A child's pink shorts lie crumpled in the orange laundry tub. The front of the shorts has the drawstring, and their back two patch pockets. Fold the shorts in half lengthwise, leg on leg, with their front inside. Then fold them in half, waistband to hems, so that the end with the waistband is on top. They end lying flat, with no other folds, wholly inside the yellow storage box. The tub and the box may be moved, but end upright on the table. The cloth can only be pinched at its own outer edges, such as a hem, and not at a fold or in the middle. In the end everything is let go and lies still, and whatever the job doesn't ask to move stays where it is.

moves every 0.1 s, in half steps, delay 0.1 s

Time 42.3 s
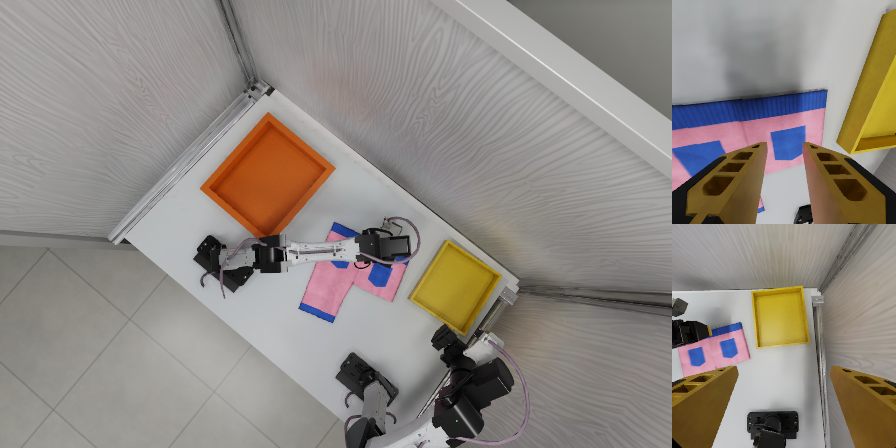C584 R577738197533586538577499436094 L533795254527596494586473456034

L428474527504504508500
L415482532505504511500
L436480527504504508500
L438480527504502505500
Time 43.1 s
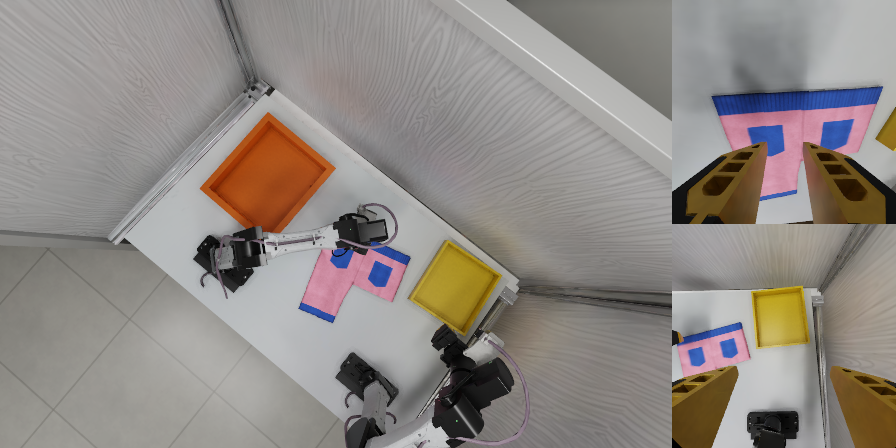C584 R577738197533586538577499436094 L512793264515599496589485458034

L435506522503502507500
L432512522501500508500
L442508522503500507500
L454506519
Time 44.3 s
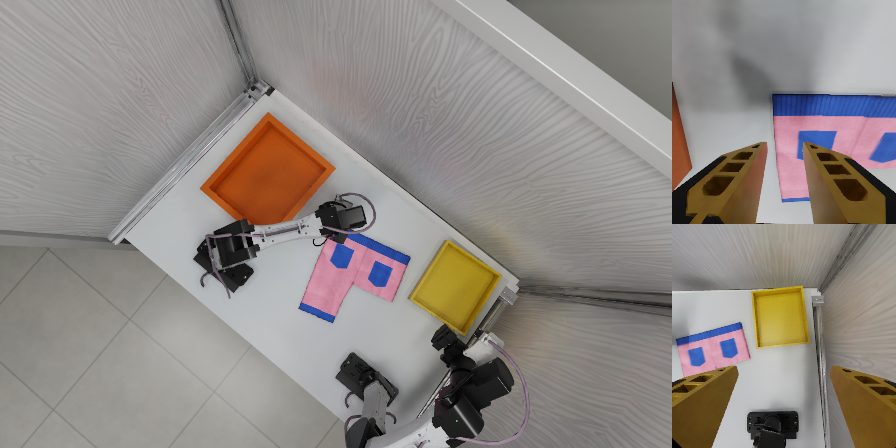C584 R577738197533586538577499436094 L494800271505600497592494461034

L484496501
L492490501
L493488500
L494488498
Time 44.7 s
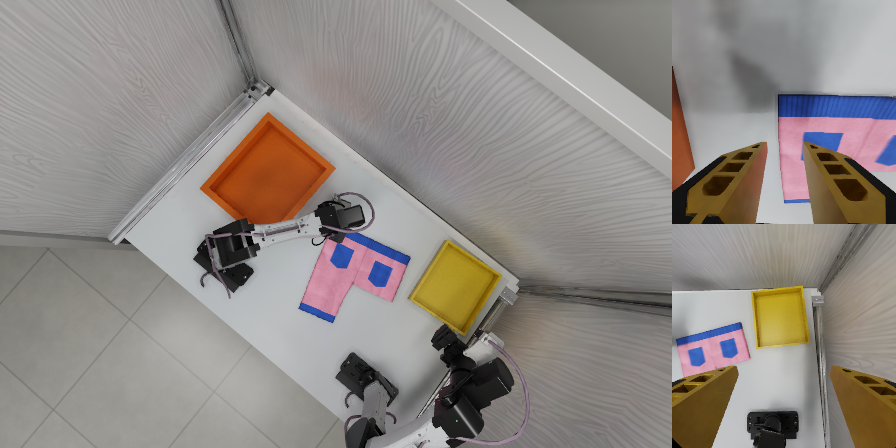C584 R577738197533586538577499436094 L493801272504600497592495462034

L496490499
L497496500
hold
hold
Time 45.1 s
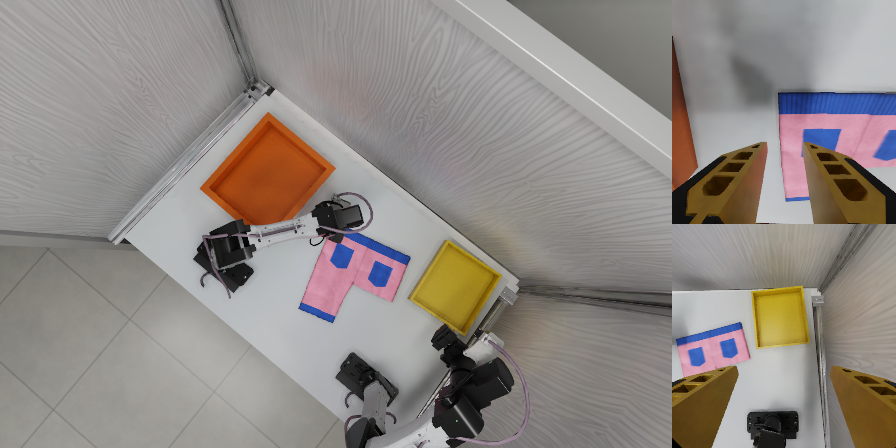C584 R577738197533586538577499436094 L492799272505600498592494460034

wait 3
L500514503501500506500
L502526504503500510500
L504542505502500511500
L504554505503500512500
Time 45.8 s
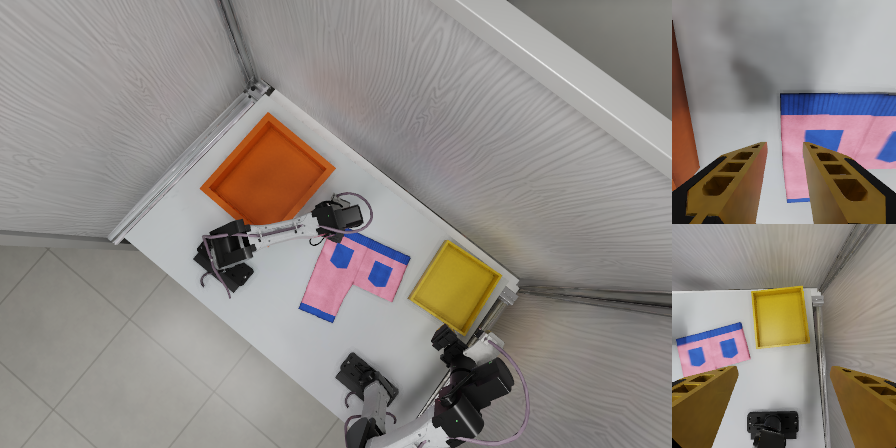C584 R577738197533586538577499436094 L492800272504600499592496460034

L504552501502500511500
L501548498500500510500
L498544496499500509500
L495546494499500509500
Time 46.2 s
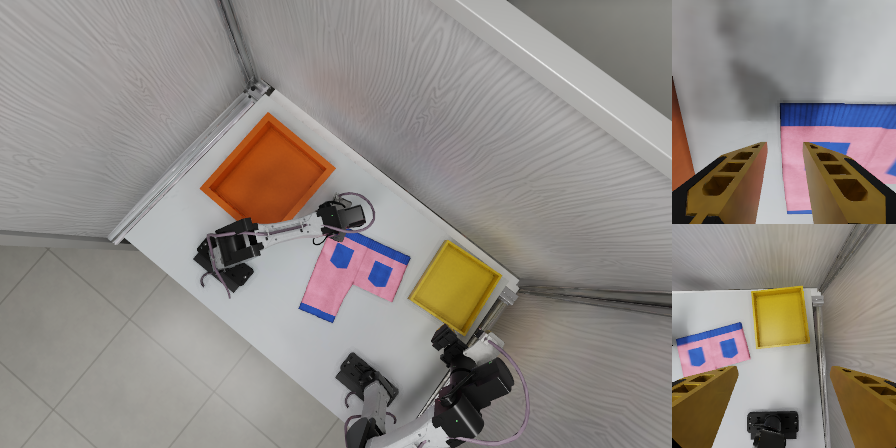C584 R577738197533586538577499436094 L493804274503600500592498460034

L493540493497500510500
L493540493499500509500
L496542492499500509500
L493544493499500509500
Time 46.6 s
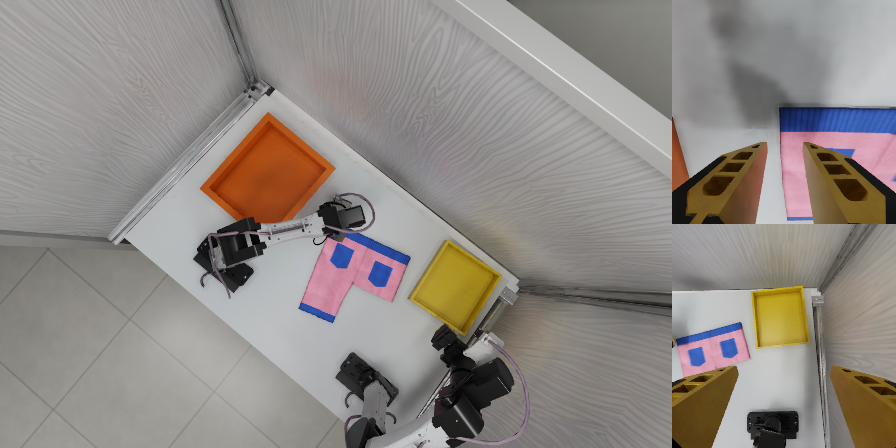C584 R577738197533586538577499436094 L493807274503600501592498460034

L493544493497500510500
L491538491496500509500
L494532491497500508500
L494528491497500508500
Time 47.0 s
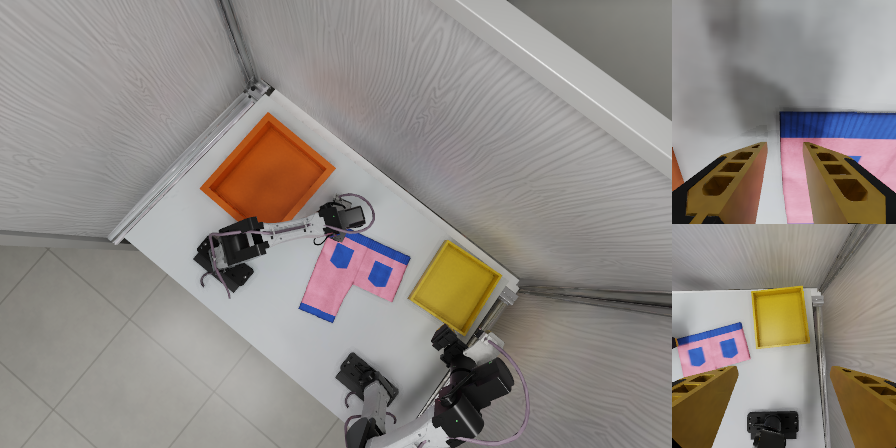C584 R577738197533586538577499436094 L493810274502600501592498460034

L494526491497500508500
L494524491497500508500
L494524491497500508500
L496522492497500508500
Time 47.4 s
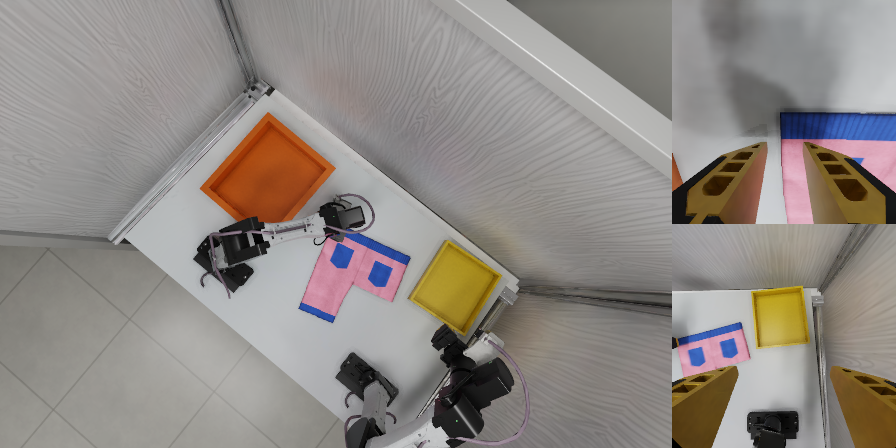C584 R577738197533586538577499436094 L492811274501600500592499460034

L498514496
L501504496
L502498497
L502496497
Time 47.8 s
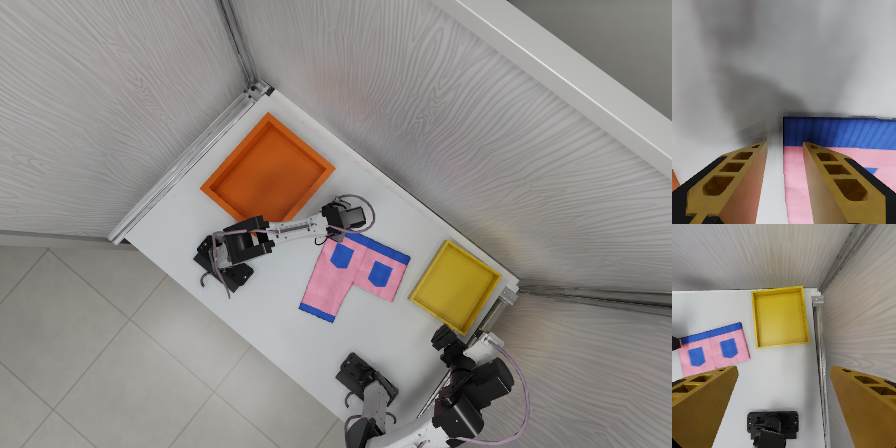C584 R577738197533586538577499436094 L492813273498600500592501460034

L504496498
L504496498
L506496499
L506496499
L506496499
L506496499
L506496499
L504496501
L504496501500500497466
L503498500501500498466
L502498501501500498488
L500498500500500500489
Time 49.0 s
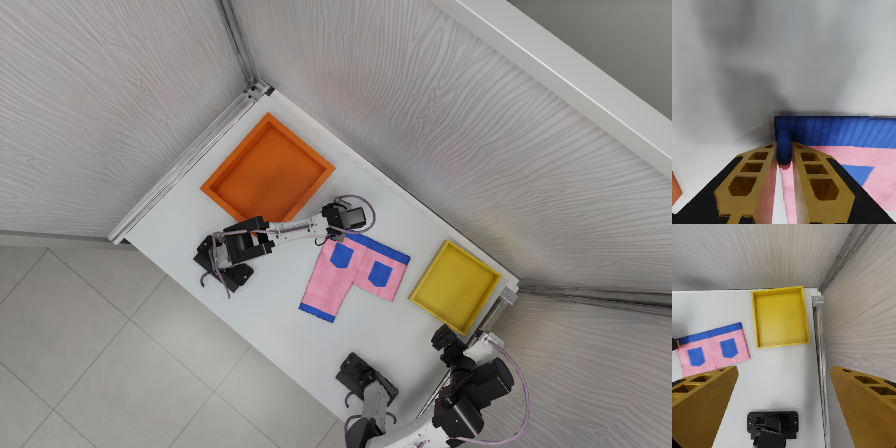C584 R577738197533586538577499436094 L492813273498600500592501460011

L500498500500500500489
L502498501501500498489
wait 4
L500484500501504498490
L500470500502508494490
L504440501505516489490
L506412502509524481490
L512382504513534475490
